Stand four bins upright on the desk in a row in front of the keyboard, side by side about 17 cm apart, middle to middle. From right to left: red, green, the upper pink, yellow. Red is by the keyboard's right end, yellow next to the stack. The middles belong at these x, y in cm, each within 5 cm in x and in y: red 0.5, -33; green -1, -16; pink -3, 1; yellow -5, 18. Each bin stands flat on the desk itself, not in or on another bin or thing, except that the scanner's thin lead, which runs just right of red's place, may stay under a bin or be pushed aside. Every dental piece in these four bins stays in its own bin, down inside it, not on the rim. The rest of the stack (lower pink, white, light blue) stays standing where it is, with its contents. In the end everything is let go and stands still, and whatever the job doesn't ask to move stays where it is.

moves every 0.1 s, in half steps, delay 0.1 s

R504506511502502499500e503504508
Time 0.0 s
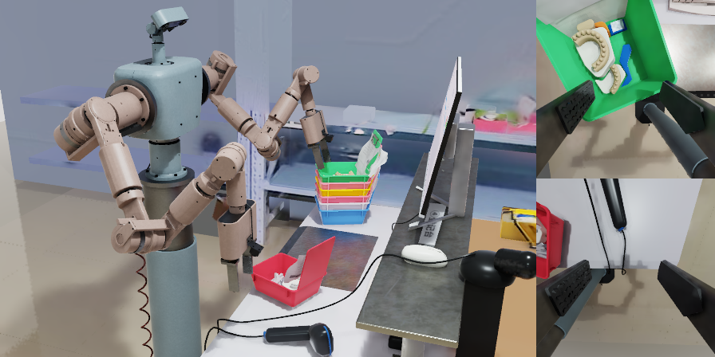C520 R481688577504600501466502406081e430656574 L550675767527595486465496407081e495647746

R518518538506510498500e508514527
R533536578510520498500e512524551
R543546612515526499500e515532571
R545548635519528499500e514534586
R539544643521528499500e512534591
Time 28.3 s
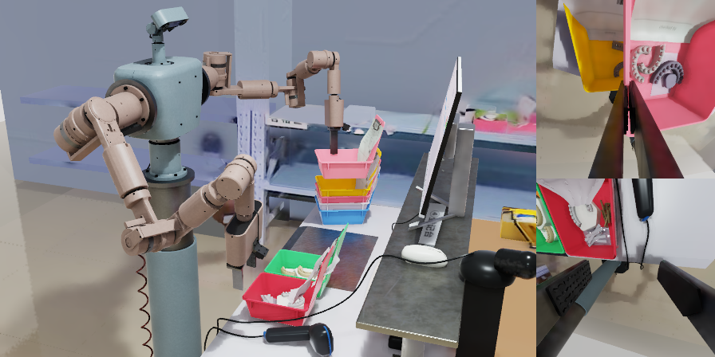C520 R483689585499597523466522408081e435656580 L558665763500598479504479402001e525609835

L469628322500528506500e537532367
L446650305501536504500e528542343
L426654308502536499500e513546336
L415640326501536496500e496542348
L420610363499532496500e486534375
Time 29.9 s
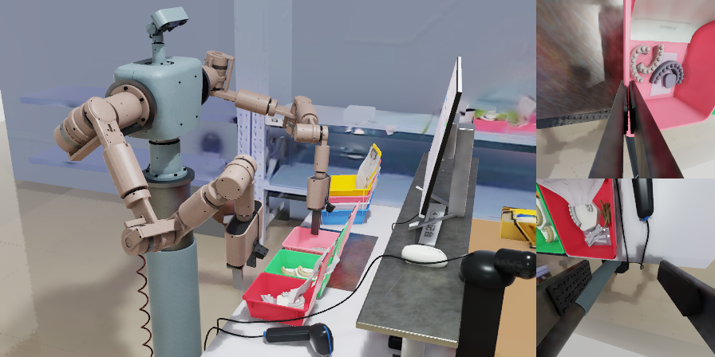C520 R483689585499597523466522408081e435656580 L537715702492598480467479408001e529624786

L500510500500502500514
L500504500500502500514
L498500501500500500506
hold
hold
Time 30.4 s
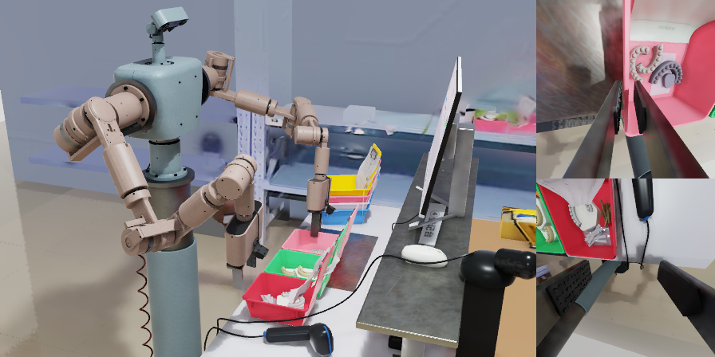C520 R483689585499597523466522408081e435656580 L537716702493598480466479408014e528624786

hold
L501486504
L502470506
L511448530508492497516
L517430553512484493516
L523426570517480489505
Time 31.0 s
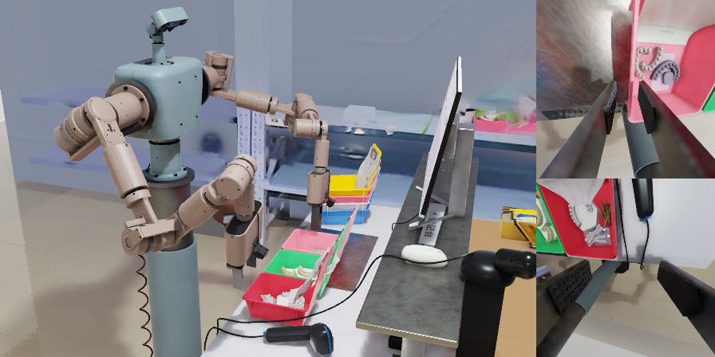C520 R483689585499597523466522408081e435656580 L538708706494598484470483406027e530620788

L526428582523476487500
L526432582523474487500
L524434578522476490500
L519452557514484493500
L512470534509490495500
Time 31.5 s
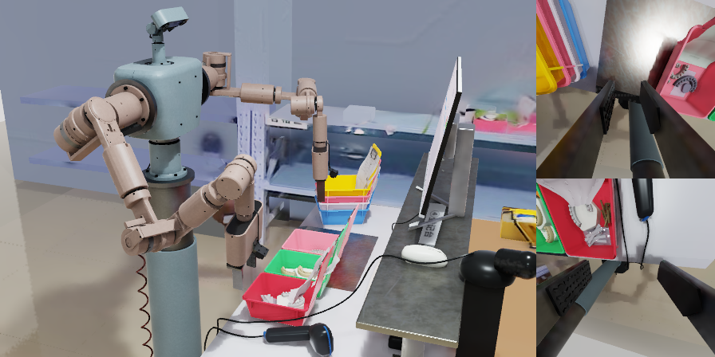C520 R483689585499597523466522408081e435656580 L544691726505600502491503400030e533607793

L507486514504496499500
L499498504
hold
hold
hold
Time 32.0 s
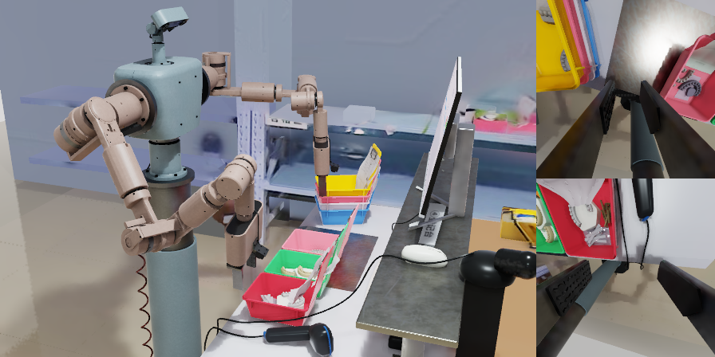C520 R483689585499597523466522408081e435656580 L545688730506600506495506400030e533604795

hold
L535498536509494490500e502494510
L593490609525484474500e501480527
L601484625528482473500e502478533
L551488564514490486500e500488517
L512496515
hold
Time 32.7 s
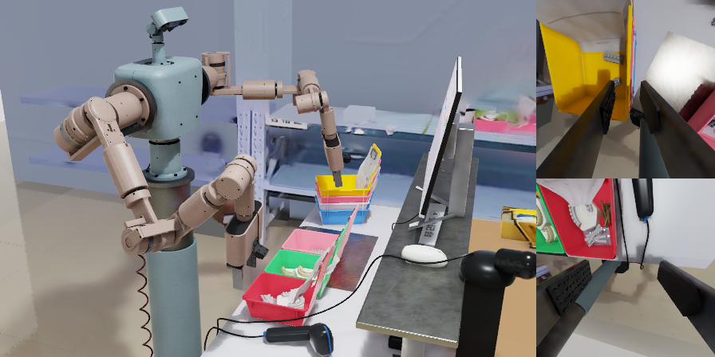C520 R483689585499597523466522408081e435656580 L561686748519596522506521402030e534602799

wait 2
L503512501
L506524504
L509526507
L507526508500502500500
L506528506
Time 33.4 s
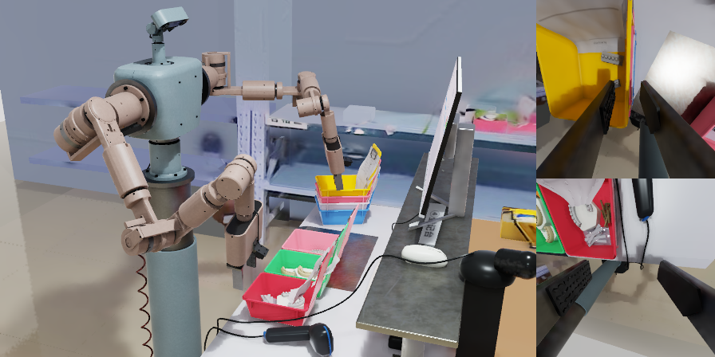C520 R483689585499597523466522408081e435656580 L562691749520596521506520402030e534604800

L507528508
L505526509
L504514505501502502470
L501504502501502502470
L500500500500500500494
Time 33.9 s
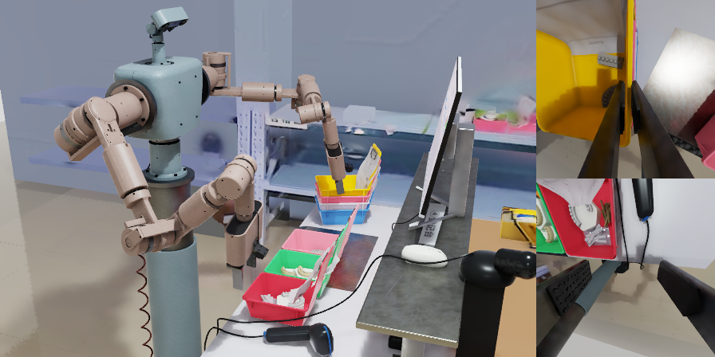C520 R483689585499597523466522408081e435656580 L564695750520596521505521402001e533606801

hold
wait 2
L500488500
L500476500
L500446500
L501420497
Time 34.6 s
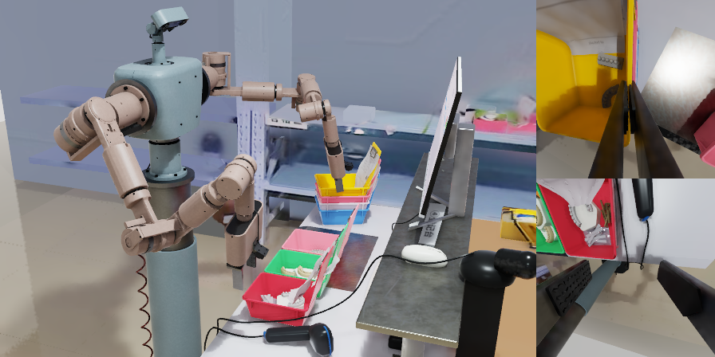C520 R483689585499597523466522408081e435656580 L563692751519596521505521402001e533604800

L495418468499504498500
L484426440499508498500
L478436423500512500500
L476442417500514500500
L477448419499512498500
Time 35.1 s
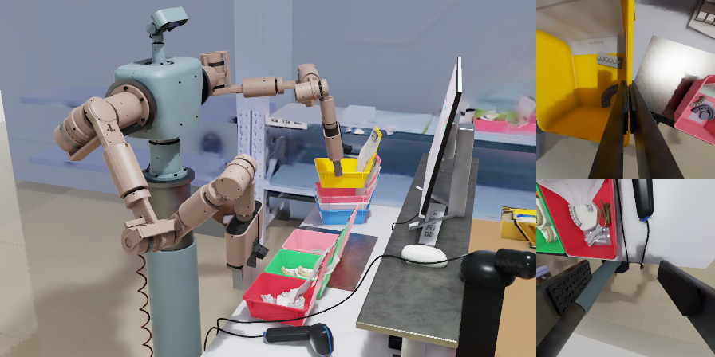C520 R483689585499597523466522408081e435656580 L559672736520596520497521402001e533593790

L477452425500512500500
L485464446500510500500
L490478465
L497490486
L499496496
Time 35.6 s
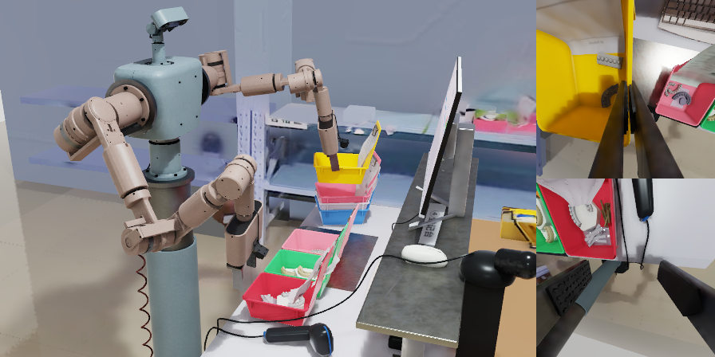C520 R483689585499597523466522408081e435656580 L555665725522596518491521403001e531588779

hold
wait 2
L497506492500502500500e499498496
L489524474500508500500e494494483
L477546455499514498500e488488468
L464568443499516498500e483484453
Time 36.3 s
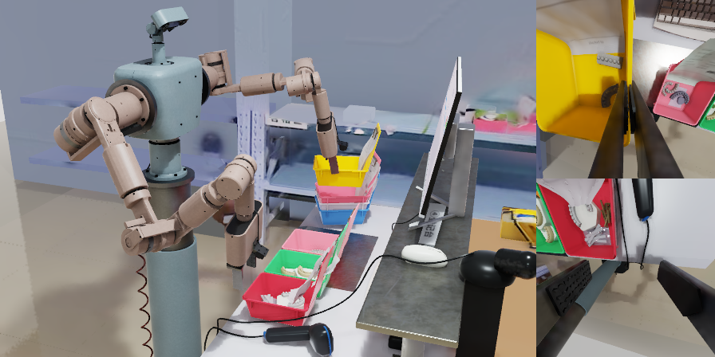C520 R483689585499597523466522408081e435656580 L554668720523596517487520403001e529586775

L457584441500518500500e476482441
L454596449501520502500e472480434
L454602461503518501500e466480429
L462602478502516499500e462484431
L474594493502512499500e462486437
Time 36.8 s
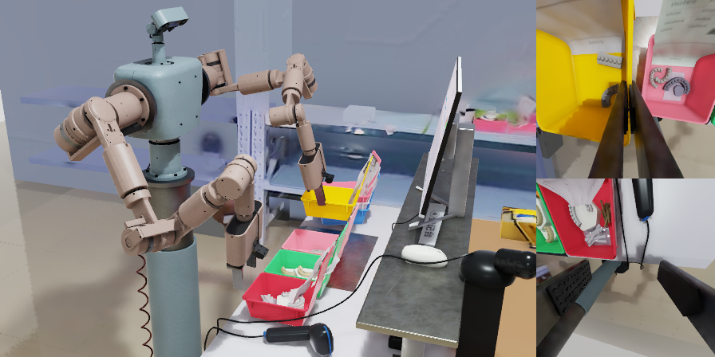C520 R483689585499597523466522408081e435656580 L542692707524596512472519406001e523582760

L486580507502508499500e465490445
L494566513501506497500e468492454
L501546515e474496465
L504524511e484498480
L504508505e495498491
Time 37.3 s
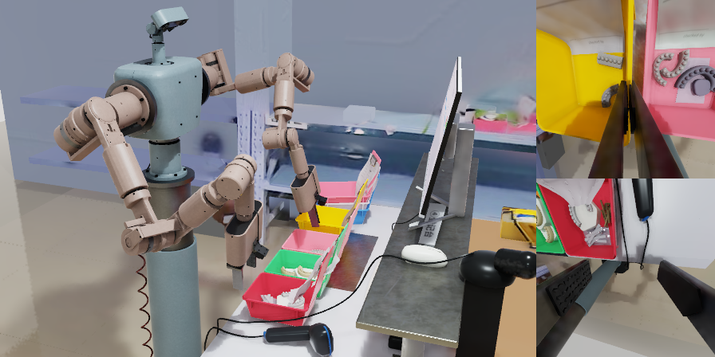C520 R483689585499597523466522408081e435656580 L539710709526596511466520408001e515580748

hold
hold
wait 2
L500512500
L500524500
L498526501
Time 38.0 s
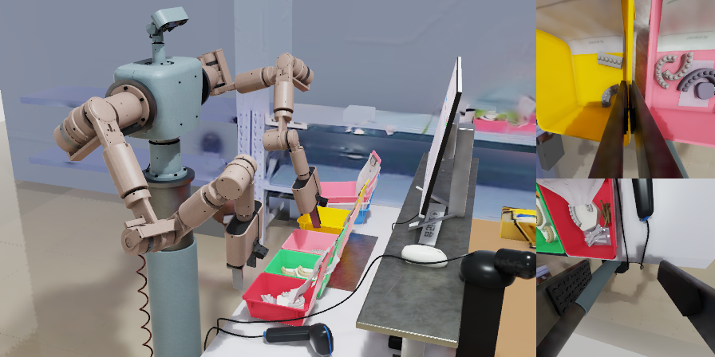C520 R483689585499597523466522408081e435656580 L540712709526596511466520408001e515581747

L498520501e515528512
L500516500e519530517
L498510501501500502514
L498504501500500500514
L500500500500500500506
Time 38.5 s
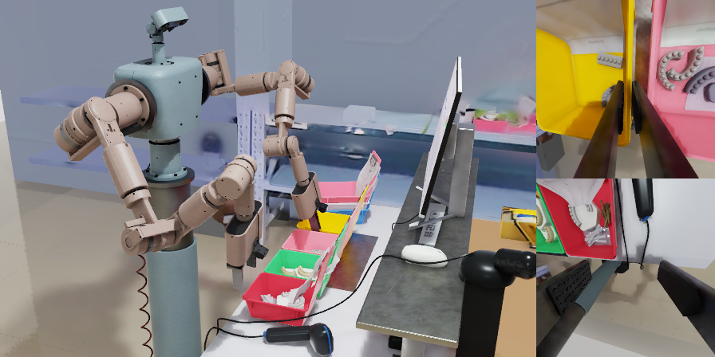C520 R483689585499597523466522408081e435656580 L540716709526596512466521408011e516586748

hold
hold
hold
L495486498
L490470495
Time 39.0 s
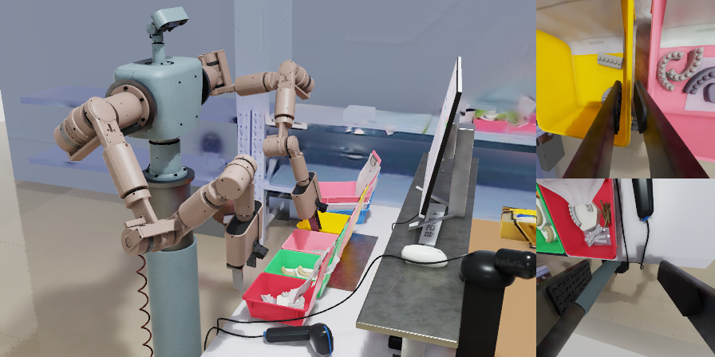C520 R483689585499597523466522408081e435656580 L539715709526596512466521408014e516584749

L478440499500500500540
L468414505500500500540e504438528
L463406509500500500540e502434535
L460406513498500501528
L473430508497502499510
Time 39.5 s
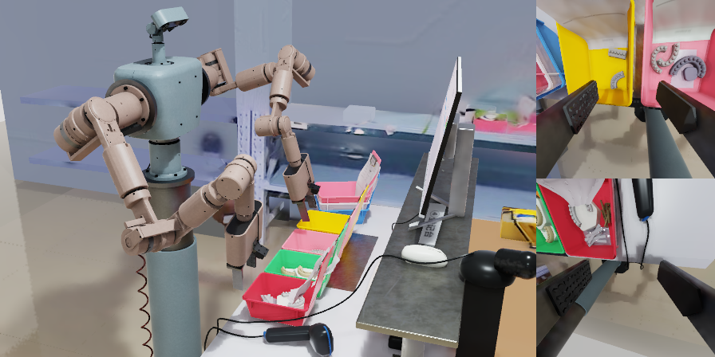C520 R483689585499597523466522408081e435656580 L532697710526596512466521408076e516573753

L485454505
L492478503
L498494501e506506506
Le508510505
hold
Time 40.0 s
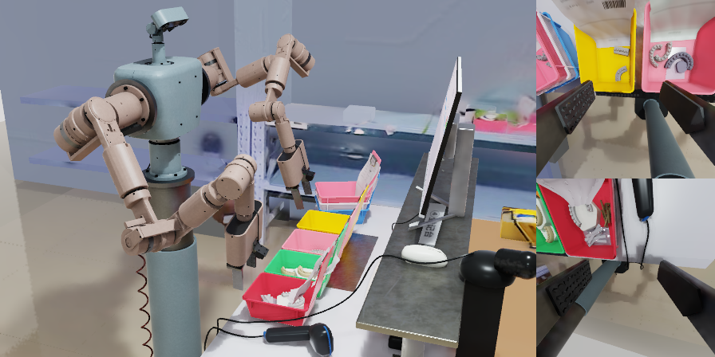C520 R483689585499597523466522408081e435656580 L529688712527596511466520408082e515566756

hold
hold
hold
hold
hold
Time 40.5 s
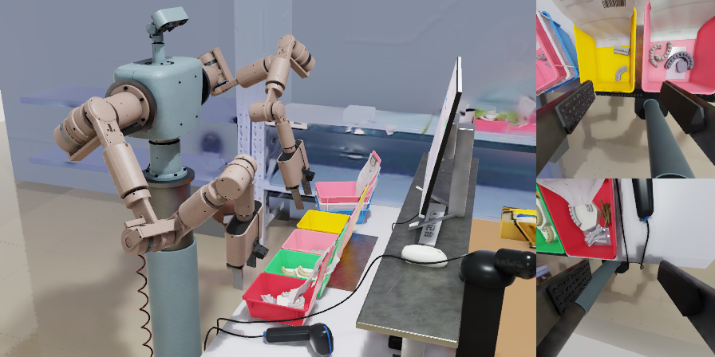C520 R483689585499597523466522408081e435656580 L529688712526596511466520408082e516566757

hold
hold
hold
hold
hold
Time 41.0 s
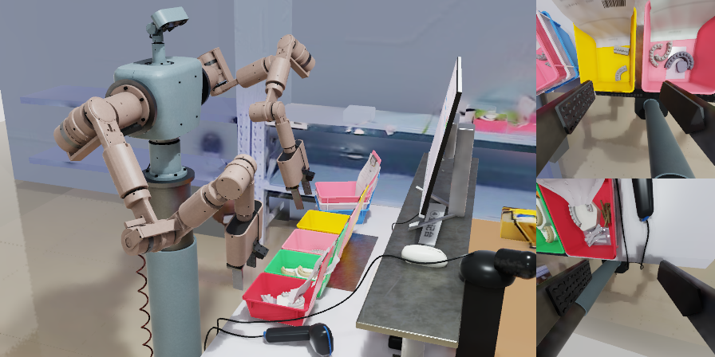C520 R483689585499597523466522408081e435656580 L529688712526596511466520408082e516566757

hold
hold
hold
hold
hold
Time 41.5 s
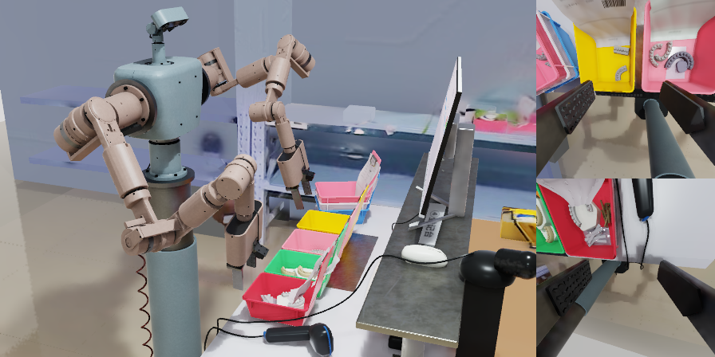C520 R483689585499597523466522408081e435656580 L529688712526596511466520408082e516566757

done
